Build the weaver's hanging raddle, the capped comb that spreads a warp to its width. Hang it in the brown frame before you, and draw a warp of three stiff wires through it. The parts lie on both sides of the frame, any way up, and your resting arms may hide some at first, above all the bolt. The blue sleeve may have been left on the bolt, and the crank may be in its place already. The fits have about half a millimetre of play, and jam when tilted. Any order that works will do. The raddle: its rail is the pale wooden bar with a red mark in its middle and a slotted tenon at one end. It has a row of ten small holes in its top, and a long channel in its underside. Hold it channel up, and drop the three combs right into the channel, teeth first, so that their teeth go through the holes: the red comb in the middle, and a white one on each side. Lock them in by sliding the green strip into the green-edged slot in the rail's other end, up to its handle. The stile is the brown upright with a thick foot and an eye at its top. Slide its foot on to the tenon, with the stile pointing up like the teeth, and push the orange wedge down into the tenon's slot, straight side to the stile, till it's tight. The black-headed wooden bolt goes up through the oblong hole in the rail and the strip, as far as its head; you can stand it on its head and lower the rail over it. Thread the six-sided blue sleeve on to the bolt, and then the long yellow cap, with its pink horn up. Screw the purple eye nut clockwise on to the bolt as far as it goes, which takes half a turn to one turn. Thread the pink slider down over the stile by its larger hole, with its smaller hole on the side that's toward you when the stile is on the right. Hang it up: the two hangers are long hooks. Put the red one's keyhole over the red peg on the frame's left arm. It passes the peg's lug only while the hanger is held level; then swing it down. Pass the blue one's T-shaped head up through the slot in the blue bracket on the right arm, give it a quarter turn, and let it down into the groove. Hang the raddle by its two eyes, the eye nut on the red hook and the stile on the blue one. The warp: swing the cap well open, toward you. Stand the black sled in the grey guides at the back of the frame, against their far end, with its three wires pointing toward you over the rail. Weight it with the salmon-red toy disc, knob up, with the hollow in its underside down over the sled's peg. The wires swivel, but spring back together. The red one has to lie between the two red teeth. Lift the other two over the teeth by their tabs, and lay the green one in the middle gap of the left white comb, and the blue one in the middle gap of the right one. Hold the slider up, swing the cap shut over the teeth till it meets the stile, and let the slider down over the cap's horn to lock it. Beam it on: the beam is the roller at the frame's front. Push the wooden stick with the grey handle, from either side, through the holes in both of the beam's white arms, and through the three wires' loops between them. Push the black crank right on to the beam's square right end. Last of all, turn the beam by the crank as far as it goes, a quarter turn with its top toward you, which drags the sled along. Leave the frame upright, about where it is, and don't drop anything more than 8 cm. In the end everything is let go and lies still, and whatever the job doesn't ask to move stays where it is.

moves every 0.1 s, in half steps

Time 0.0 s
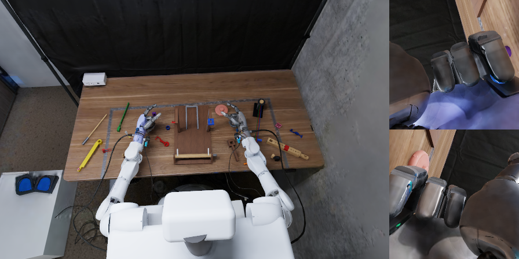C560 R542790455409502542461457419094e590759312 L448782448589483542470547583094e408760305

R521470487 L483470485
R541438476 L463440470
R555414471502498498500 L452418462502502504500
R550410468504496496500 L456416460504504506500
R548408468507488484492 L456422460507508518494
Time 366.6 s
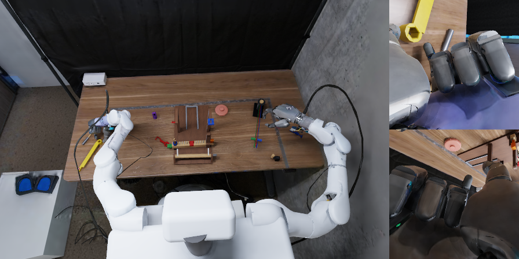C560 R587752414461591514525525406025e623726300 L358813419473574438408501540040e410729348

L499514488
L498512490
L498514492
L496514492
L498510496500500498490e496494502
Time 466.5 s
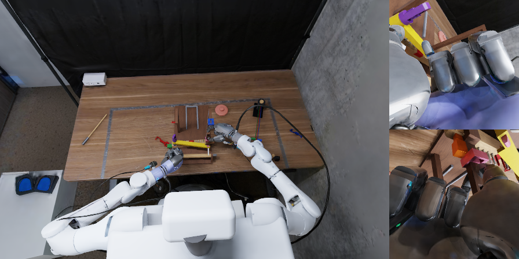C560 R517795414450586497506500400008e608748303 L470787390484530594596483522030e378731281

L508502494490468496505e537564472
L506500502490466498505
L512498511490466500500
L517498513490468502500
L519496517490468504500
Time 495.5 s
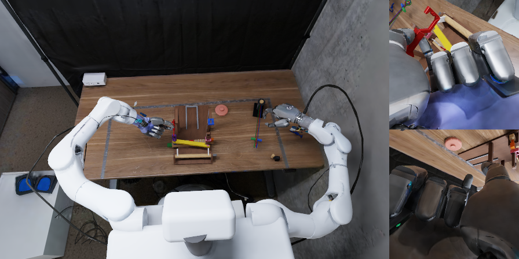C560 R587752414461591515524526406021e624724300 L472760409597509477490599496008e383698338

hold
hold
hold
L500504500514500501494
L500508500530500499494
L500510498536500500494
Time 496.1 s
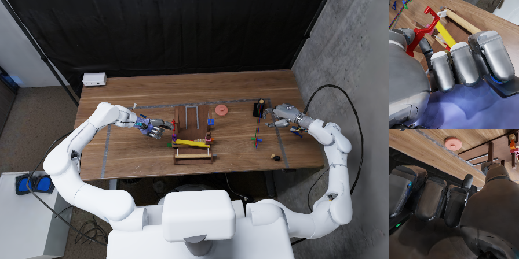C560 R587752414461591515524526406021e624724300 L472761409597512479490599509008e380699332

L502510498536500502494
L502510498536502502494
L502510500536502502494
L502510500536500500494
L502510502536498500494
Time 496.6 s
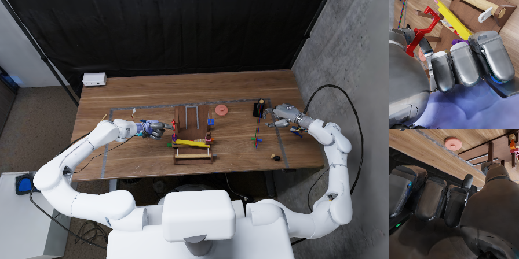C560 R587752414461591515524526406021e624724300 L472763410597519483489591540008e374701320

L502510502536500500494
L500510502536500500494
L500508502536498500494
L500508504536498500494
L500508504534500500494
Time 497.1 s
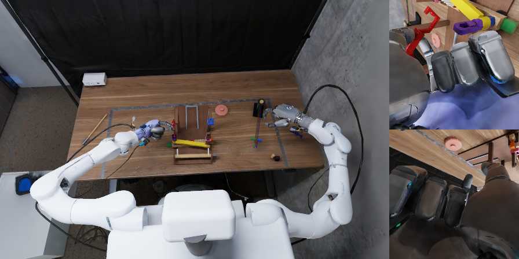C560 R587752414461591515524526406021e624724300 L472765411597524491488572568008e372705311

L500508504534500500494
L500508506534498500494
L500508506534498500494
L500508506534500500494
L500506508534500498494
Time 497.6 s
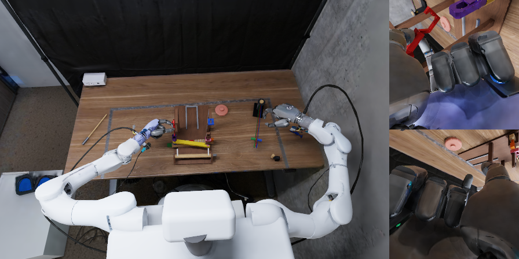C560 R587752414461591515524526406021e624724300 L472767413596527499487549586008e373710309

L500506508534500498494
L500506508536500500494
L500504510536498500494
L500504510534498500494
L500504508534500500494
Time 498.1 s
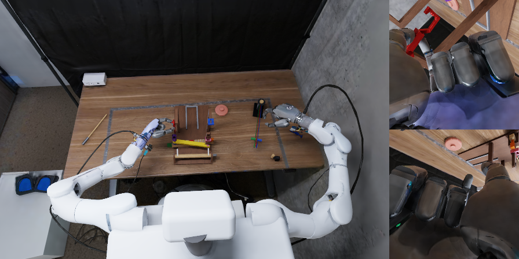C560 R587752414461591515524526406021e624724300 L472768416596526509487516598008e377720313

L500504510536500500494
L498502506520500499494e518536505
Le506516496
hold
hold
